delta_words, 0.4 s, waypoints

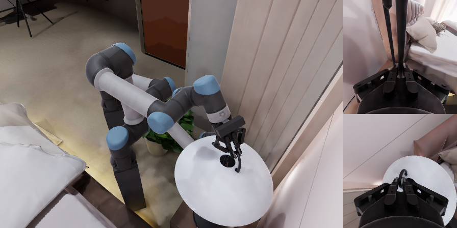R 235 670 457, 44 82 -36, -87 30 -39, 13. L 229 1045 501, -20 51 -84, -98 -1 22, 12. Camera 1660, 0 72 70, 100 0 0

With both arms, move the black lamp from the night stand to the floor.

R up 3 tipaway 0 close 12 L left 1 up 5 near 1 tipaway 0 close 12
